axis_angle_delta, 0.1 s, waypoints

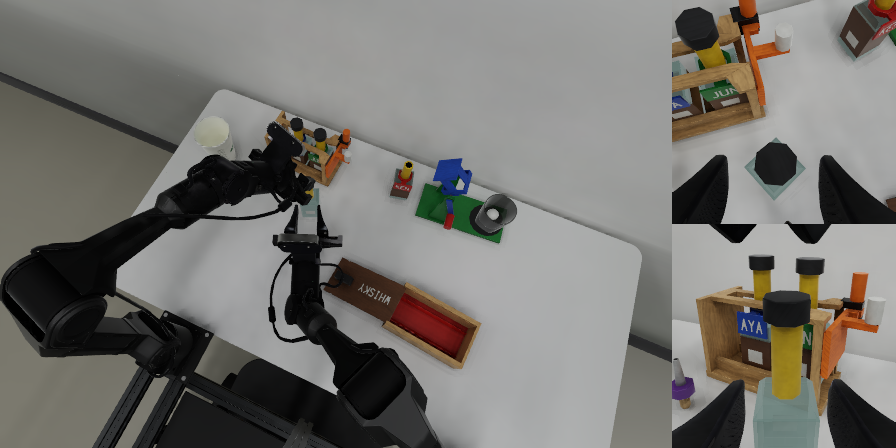R 360 163 112, 91 41 -8, 41 -91 0, 42. L 395 192 199, 58 -22 -78, -33 -94 2, 44. Camera 109 -19 869, 31 14 -94, 42 -91 0

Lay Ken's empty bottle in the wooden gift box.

right position: 2.7 1.2 -0.1; rotation: -0.51 0.51 0.69 0.4; gripper: 4.2
left position: 0.2 2.3 2.6; rotation: 0.09 0.78 0.61 8.6; gripper: 4.4
